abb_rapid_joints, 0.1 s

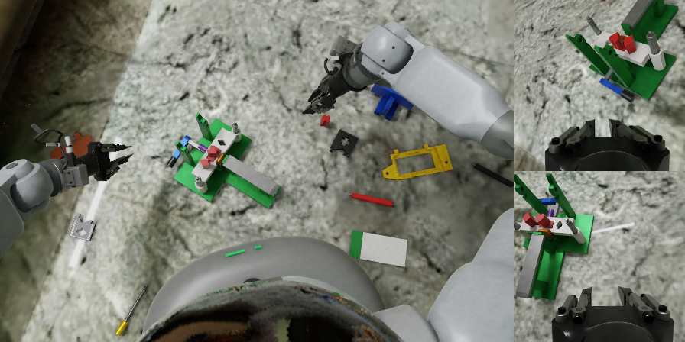R joints -6 41 -45 73 35 -41 -46, 508 -214 205, 7 41 -91, 82 -55 -18, 37. L joints 9 -31 65 -76 -10 -13 18, 494 240 167, 37 -53 -76, -88 5 -47, 19. Camera 115 -5 1261, 24 -5 -97, -20 -98 0
T_ROB_R: MoveAbsJ [-6.3,41.5,-45.1,73.2,35.1,-41.2,-45.6], vmax, fine, tool0;
T_ROB_R: g_MoveTo 37.3;
T_ROB_L: MoveAbsJ [8.9,-30.7,65.0,-76.4,-9.9,-12.8,18.3], vmax, fine, tool0;
T_ROB_L: g_MoveTo 19.0;

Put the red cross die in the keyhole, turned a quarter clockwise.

T_ROB_R: MoveAbsJ [2.4,38.6,-62.2,75.2,54.7,-41.6,-29.8], vmax, fine, tool0;
T_ROB_R: g_MoveTo 40.4;
T_ROB_L: g_MoveTo 17.9;
